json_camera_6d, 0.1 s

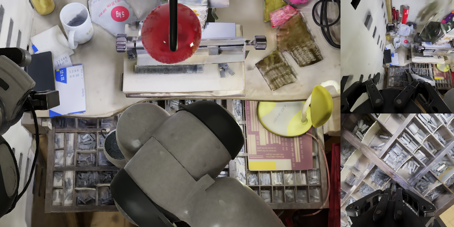R -120 140 1297, -1 20 98, 68 72 -14, 15. L -276 -33 814, 2 -16 99, 100 -4 -2, 89. Camera 1153, 0 -31 -95
{"right": {"position": [-0.120, 0.140, 1.297], "rotation": [0.737, -0.660, 0.145, 0.675, 0.724, -0.138], "gripper": 0.015}, "left": {"position": [-0.276, -0.033, 0.814], "rotation": [-0.040, -0.986, -0.163, 0.999, -0.037, -0.022], "gripper": 0.089}}

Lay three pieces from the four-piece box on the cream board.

{"right": {"position": [-0.124, 0.135, 1.286], "rotation": [0.742, -0.655, 0.144, 0.670, 0.727, -0.148], "gripper": 0.015}, "left": {"position": [-0.276, -0.033, 0.814], "rotation": [-0.040, -0.986, -0.163, 0.999, -0.037, -0.022], "gripper": 0.089}}
